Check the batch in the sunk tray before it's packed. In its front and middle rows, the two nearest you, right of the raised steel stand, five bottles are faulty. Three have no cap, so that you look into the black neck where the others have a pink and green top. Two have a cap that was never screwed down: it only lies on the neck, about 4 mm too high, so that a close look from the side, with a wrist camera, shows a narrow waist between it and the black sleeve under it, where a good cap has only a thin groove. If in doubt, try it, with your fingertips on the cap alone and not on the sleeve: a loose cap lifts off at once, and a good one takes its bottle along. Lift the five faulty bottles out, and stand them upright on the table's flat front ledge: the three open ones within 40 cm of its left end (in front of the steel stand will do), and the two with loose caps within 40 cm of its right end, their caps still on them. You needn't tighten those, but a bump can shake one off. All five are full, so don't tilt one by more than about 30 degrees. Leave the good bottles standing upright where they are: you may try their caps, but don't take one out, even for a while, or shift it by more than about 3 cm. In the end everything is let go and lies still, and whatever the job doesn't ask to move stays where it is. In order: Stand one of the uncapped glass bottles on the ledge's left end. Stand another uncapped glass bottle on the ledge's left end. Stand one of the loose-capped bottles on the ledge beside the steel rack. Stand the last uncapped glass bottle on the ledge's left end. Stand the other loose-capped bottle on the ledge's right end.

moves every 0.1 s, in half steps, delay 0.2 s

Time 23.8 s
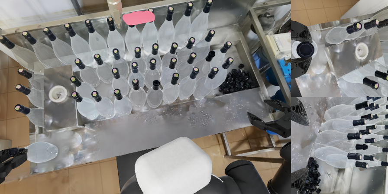C573 R614688297456559568584501554093e618699200 L384678252506587550599501486031e410624149

L500510498
L500500500
L500500500500500500490
hold
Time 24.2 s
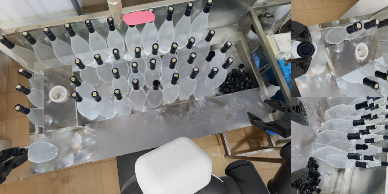C573 R614688297456559568584501554093e618699200 L384679252506586550599501486031e410624149

hold
hold
L500500500500500500531
L500500500500500500531
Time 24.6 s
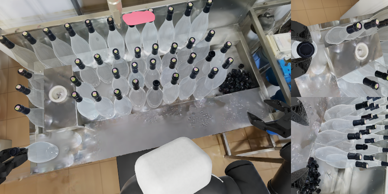C573 R614688297456559568584501554093e618699200 L384679252506586550599501486031e410624149

L500502498500500500527
L501508494498500498511
L503508495
L503506497
